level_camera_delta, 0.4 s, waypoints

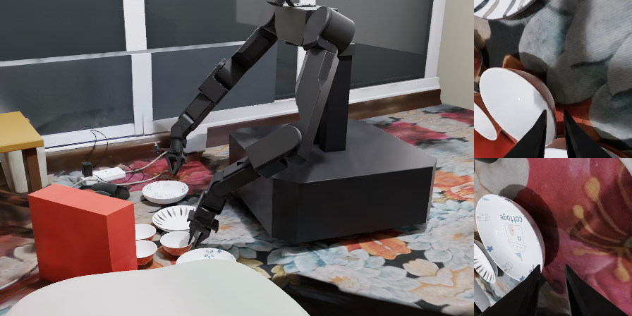R -263 830 2103, -11 87 -47, 19 49 85, 29. L -141 856 1551, -40 92 1, 92 40 0, 20. Base. Camera 895, 0 34 94, 100 0 0

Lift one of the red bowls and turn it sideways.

R500499495500500500501 L500500500500500500480 B500500499
